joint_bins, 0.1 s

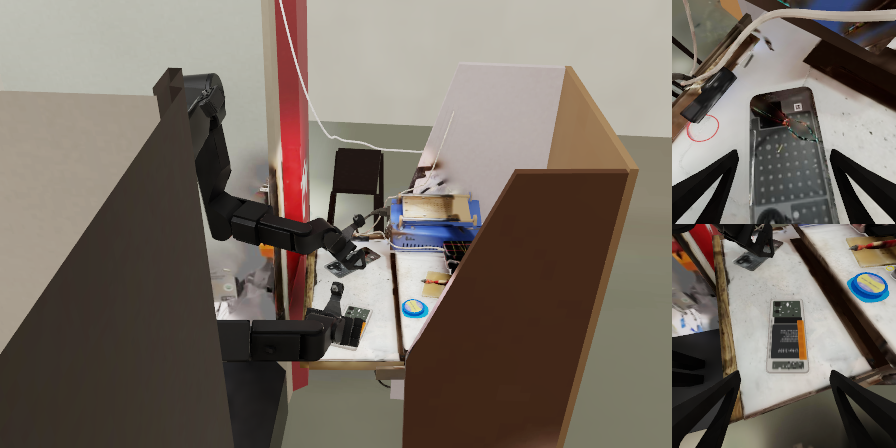R joints -24 37 27 -75 -32 67 28, 409 -190 89, 16 75 -64, 98 -21 -1, 90. L joints 7 3 -20 84 -4 58 -55, 417 191 14, 49 39 -78, 62 -79 -1, 90. Camera 533 -1490 1285, -8 82 -56, 100 10 0

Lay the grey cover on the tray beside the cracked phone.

128 128 128 128 128 128 128 230 128 128 128 128 128 128 129 214
